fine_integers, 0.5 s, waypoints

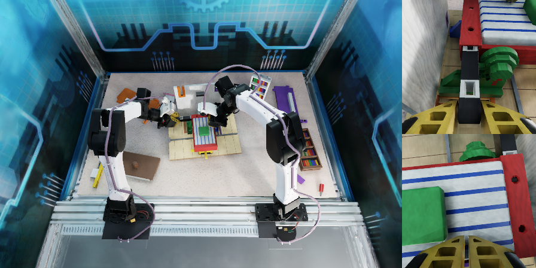R 363 -28 109, -1 51 -86, 100 0 -1, 0. L 402 123 75, 7 -87 -48, -99 -11 6, 16. Camera -152 -7 942, 48 2 -88, 0 -100 -2
36300,-2795,10896,-19190,-19155,-5184,0,40229,12324,7481,16811,-14539,9372,1639

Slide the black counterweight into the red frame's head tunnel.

36221,-3028,10031,-19427,-19345,-4880,0,40385,10081,7386,16578,-14877,9535,1470
